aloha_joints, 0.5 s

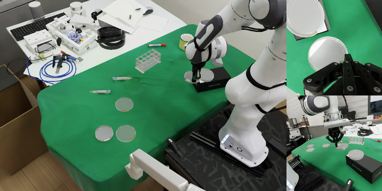R joints -30 -6 17 -164 9 158 -70, 348 -86 145, 0 1 -100, -76 66 1, 3. Camera -213 736 1053, 52 -43 -74, -63 -78 1
[-0.519, -0.101, 0.298, -2.858, 0.153, 2.749, -1.225, 0.03]

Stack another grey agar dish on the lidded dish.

[-0.636, -0.051, 0.232, -2.773, 0.070, 2.716, -1.009, 0.00]
